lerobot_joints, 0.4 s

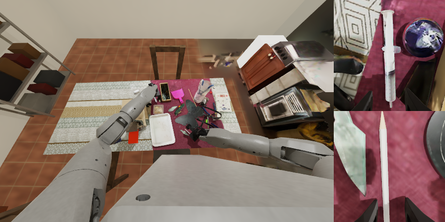R joints -29 -52 92 102 -67 -38 -27, 287 -169 16, 13 12 -98, 69 -72 0, 28. L joints 33 24 -51 -60 97 33 -54, 668 198 76, 28 9 -96, 35 -94 1, 33. Torso joints -127. Base. Head 0 68. Camera 163 62 904, 38 1 -93, 0 -100 0
{"right_j1.pos": -28.6, "right_j2.pos": -52.0, "right_j3.pos": 91.8, "right_j4.pos": 101.8, "right_j5.pos": -67.1, "right_j6.pos": -38.4, "right_j7.pos": -27.3, "right_grip.pos": 31, "left_j1.pos": 33.1, "left_j2.pos": 24.0, "left_j3.pos": -50.7, "left_j4.pos": -60.2, "left_j5.pos": 97.0, "left_j6.pos": 32.6, "left_j7.pos": -53.7, "left_grip.pos": 36, "t1.pos": -126.5, "forward.pos": 0.0, "left.pos": 0.0, "turn_left.pos": 0.0, "pan.pos": 0.0, "tilt.pos": 67.8}

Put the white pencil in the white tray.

{"right_j1.pos": -28.5, "right_j2.pos": -51.9, "right_j3.pos": 91.8, "right_j4.pos": 101.8, "right_j5.pos": -67.1, "right_j6.pos": -38.5, "right_j7.pos": -27.4, "right_grip.pos": 11, "left_j1.pos": 33.1, "left_j2.pos": 24.0, "left_j3.pos": -50.7, "left_j4.pos": -60.2, "left_j5.pos": 97.0, "left_j6.pos": 32.6, "left_j7.pos": -53.7, "left_grip.pos": 37, "t1.pos": -126.5, "forward.pos": -0.2, "left.pos": 0.0, "turn_left.pos": 0.0, "pan.pos": 0.0, "tilt.pos": 67.8}
